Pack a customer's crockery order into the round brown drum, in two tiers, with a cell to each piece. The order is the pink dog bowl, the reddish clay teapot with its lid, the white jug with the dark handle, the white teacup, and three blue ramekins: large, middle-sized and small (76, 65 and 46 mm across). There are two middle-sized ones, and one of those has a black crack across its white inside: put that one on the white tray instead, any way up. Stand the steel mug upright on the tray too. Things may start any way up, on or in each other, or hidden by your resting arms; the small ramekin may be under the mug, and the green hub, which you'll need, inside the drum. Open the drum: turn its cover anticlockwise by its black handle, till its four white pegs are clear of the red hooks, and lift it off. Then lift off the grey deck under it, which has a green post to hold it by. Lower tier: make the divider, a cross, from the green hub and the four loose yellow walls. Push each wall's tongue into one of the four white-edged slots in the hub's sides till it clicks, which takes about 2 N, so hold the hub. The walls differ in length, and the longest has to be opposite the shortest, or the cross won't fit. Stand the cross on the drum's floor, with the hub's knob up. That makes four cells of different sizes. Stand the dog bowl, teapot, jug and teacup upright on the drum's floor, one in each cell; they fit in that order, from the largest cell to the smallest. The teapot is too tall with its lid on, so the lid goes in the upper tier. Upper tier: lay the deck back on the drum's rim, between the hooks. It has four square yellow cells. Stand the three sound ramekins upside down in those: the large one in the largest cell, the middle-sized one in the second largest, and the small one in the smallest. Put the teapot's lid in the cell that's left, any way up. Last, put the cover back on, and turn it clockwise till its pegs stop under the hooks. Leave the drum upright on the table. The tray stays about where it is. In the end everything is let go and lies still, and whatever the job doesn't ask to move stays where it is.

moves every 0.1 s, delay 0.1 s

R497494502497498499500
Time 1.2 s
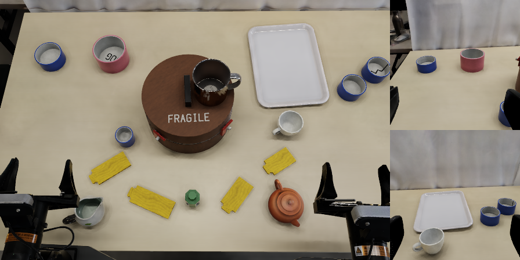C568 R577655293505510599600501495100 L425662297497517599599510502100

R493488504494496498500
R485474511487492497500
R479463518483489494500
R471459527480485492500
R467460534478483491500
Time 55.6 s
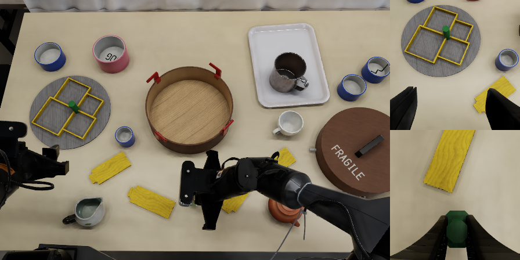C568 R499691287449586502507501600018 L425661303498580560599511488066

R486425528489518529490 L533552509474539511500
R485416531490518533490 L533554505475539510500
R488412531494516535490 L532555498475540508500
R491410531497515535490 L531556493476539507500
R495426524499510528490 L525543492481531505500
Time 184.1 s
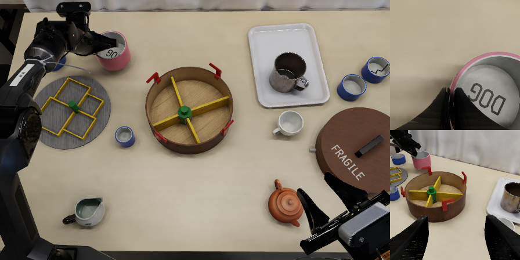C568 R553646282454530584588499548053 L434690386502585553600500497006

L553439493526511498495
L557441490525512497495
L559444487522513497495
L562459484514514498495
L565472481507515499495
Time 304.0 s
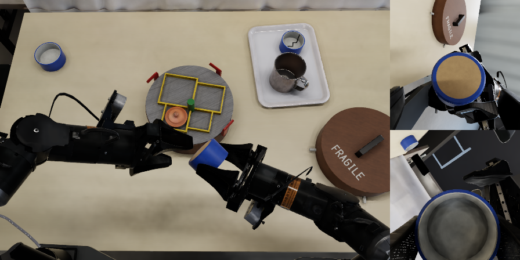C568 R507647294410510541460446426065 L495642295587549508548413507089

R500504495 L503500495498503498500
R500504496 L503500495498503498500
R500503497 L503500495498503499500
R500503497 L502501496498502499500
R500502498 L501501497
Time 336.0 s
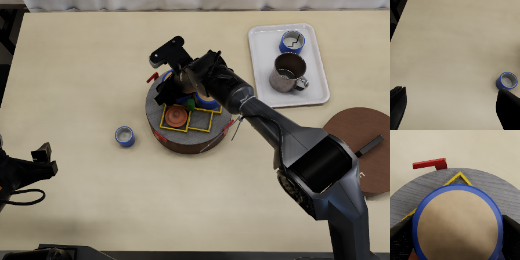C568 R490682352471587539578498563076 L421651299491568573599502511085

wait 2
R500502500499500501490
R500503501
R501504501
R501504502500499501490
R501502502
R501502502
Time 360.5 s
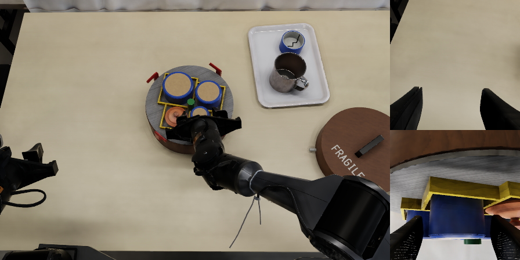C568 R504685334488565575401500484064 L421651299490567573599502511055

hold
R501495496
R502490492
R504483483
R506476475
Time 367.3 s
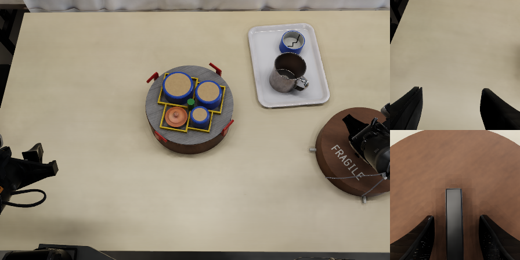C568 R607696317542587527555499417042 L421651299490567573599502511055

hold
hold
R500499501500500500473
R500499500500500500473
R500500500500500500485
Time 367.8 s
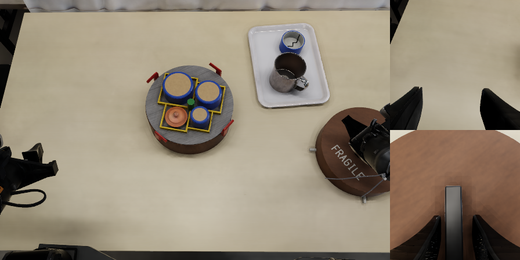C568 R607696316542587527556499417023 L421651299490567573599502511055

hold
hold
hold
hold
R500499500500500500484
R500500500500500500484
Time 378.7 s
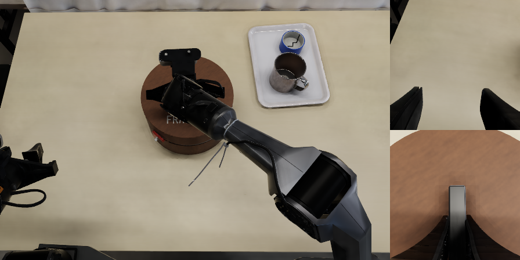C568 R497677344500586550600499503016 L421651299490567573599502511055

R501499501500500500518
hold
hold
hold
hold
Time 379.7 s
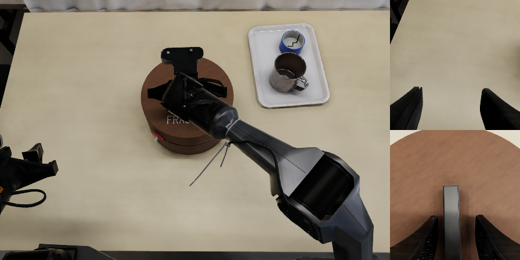C568 R498674343501587550600498501036 L421651299490567573599502511055

R518469474499499500500
R539477471497500498500
R554485468495500496500
R567487469496501497500
R573484471497501499500
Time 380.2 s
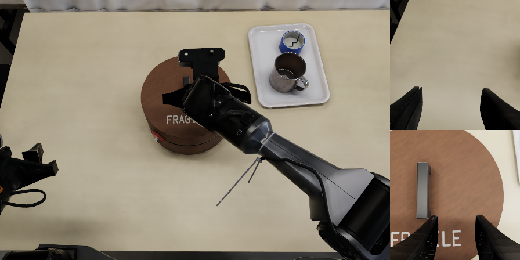C568 R510662332502588548600497501036 L421651299490567573599502511055

R574478474500501502500
R571474476503501504500
R568472477507501506500
R566471477509501506500
R565474474512501505500
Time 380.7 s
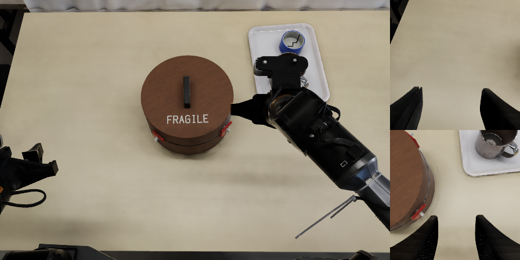C568 R542651321501587550600500497036 L421651299490567573599502511055

R565476472513501504500
R563487466514502501500
R561497461514502499500
R553514458512503496500
R546526458510504493500
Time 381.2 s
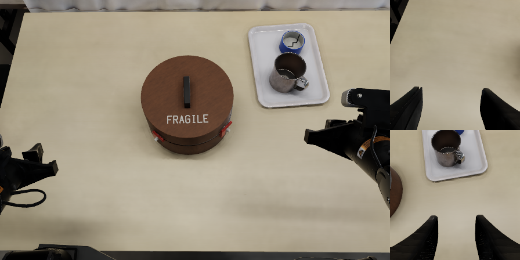C568 R570644306502576564600504492036 L421651299490567573599502511055

R530529468506503494500
R520526477504503495500
R508514490503501498500
R503507498
R500501502
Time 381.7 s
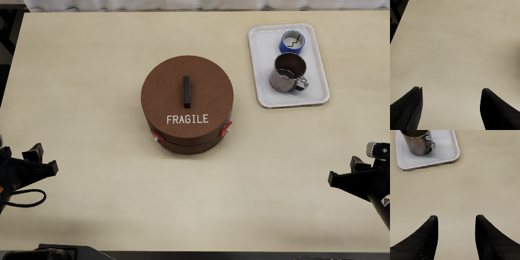C568 R581653294511572569599497487036 L421651299490567573599502511055

R499500503
R499501502
R499501502
R499501502
hold
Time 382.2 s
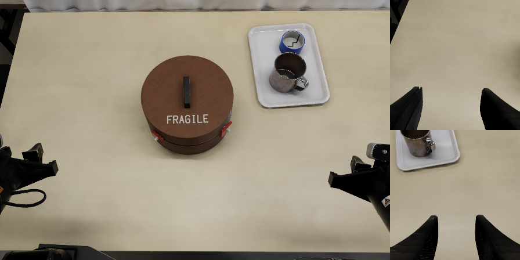C568 R581653294510571570599498488036 L421651299490567573599502511055

hold
hold
hold
hold
hold
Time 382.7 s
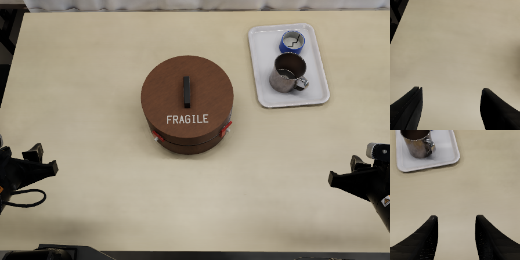C568 R581653295510570570599498488036 L421651299490567573599502511055

hold
hold
hold
hold
hold
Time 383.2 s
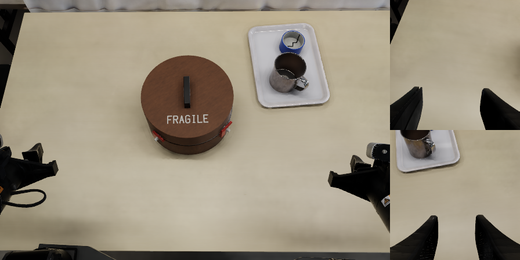C568 R581653295510570570599498487036 L421651299490567573599502511055

hold
hold
hold
hold
hold
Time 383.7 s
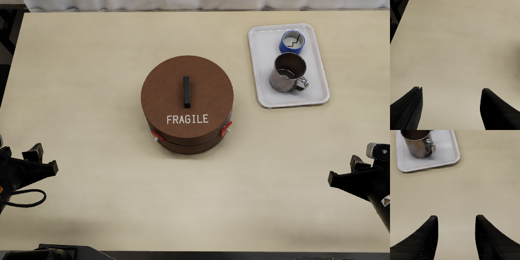C568 R581653295510570570599498488036 L421651299490567573599502511055

done
